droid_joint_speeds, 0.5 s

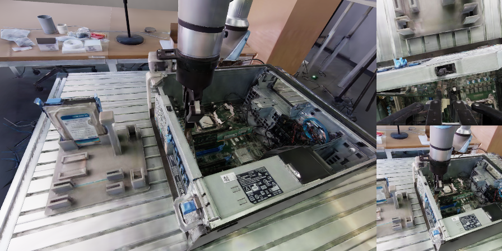R joints 51 -91 125 -126 -88 -119, 420 -151 131, 4 2 -100, -99 15 -3, 13. Camera 687 -272 416, -64 29 -72, 29 95 12

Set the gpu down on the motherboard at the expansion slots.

[0.00, 0.00, 0.00, 0.00, 0.00, -0.01, 0.70]
